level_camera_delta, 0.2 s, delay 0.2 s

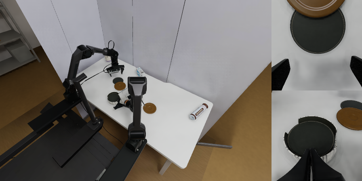R -140 842 657, -62 49 61, 70 0 71, 0. L -183 837 970, -1 100 1, -95 0 -32, 99. Camera 890, 0 74 67, 100 0 0

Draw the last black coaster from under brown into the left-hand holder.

R500500500500500500500 L500530499500500500501
